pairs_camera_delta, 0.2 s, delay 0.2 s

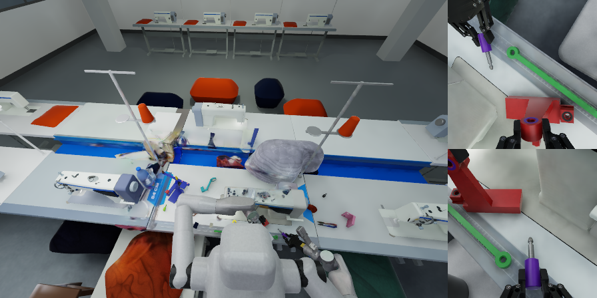R 392 553 1062, -52 -5 85, 78 -43 45, 18. L 229 464 1036, 42 61 67, -80 60 -5, 26. Camera 1210, -1 -64 -77

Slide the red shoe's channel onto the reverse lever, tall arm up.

R: position x=+21 y=-3 z=+11 rotation rx=+1.6 ry=+2.0 rz=-4.2 grip=-14 | L: position x=+0 y=+0 z=+0 grip=-12
